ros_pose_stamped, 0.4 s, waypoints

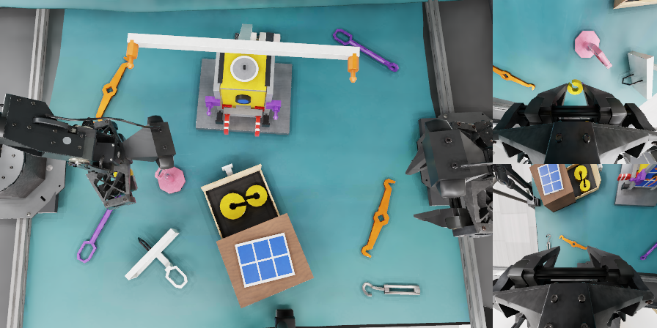R -86 -265 214, -13 41 -90, 99 1 -14, 63. L -22 232 67, -1 3 -100, -96 -27 0, 34. Camera -150 0 778, 20 -1 -98, -2 -100 0
right_pose: {position: {x: -0.0858, y: -0.2654, z: 0.2141}, orientation: {x: -0.698, y: -0.682, z: -0.096, w: 0.197}}
right_gripper: {position: 0.0628}
left_pose: {position: {x: -0.0216, y: 0.2324, z: 0.0667}, orientation: {x: -0.796, y: 0.605, z: 0.011, w: 0.009}}
left_gripper: {position: 0.0336}

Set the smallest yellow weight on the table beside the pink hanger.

right_pose: {position: {x: -0.0858, y: -0.2655, z: 0.2138}, orientation: {x: -0.698, y: -0.682, z: -0.095, w: 0.196}}
left_pose: {position: {x: 0.0019, y: 0.2431, z: 0.0381}, orientation: {x: -0.844, y: 0.537, z: 0.009, w: 0.012}}
left_gripper: {position: 0.0218}
